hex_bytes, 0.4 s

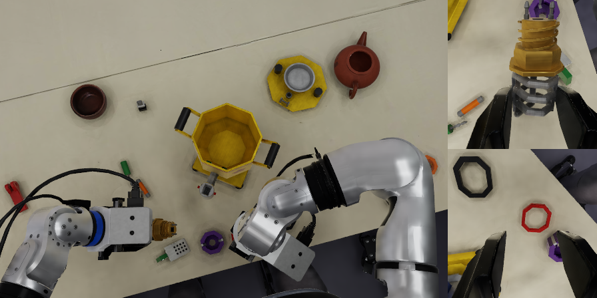R 44 777 28, 0 100 1, -54 1 -84, 43. L -125 760 34, 57 82 2, 2 1 -100, 33. Camera 833, 0 98 21, 100 0 0

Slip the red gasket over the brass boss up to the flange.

7C38427F180780380A723800800800800800800FFF
